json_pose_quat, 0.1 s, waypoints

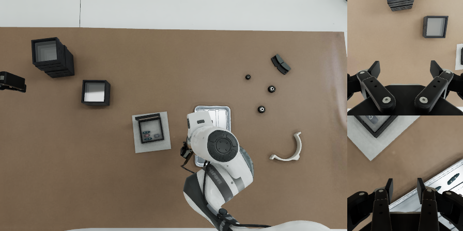R 466 -74 58, 9 13 -99, 83 -56 1, 40. L 581 421 315, 3 -1 -100, 0 -100 1, 88. Camera 427 7 886, 15 -3 -99, 0 -100 3
{"right": {"position": [0.466, -0.074, 0.058], "rotation": [0.035, -0.880, -0.469, -0.072], "gripper": 0.040}, "left": {"position": [0.581, 0.421, 0.315], "rotation": [0.006, 1.000, 0.000, 0.016], "gripper": 0.088}}

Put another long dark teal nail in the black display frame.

{"right": {"position": [0.439, -0.123, 0.068], "rotation": [0.060, -0.829, -0.549, -0.084]}}
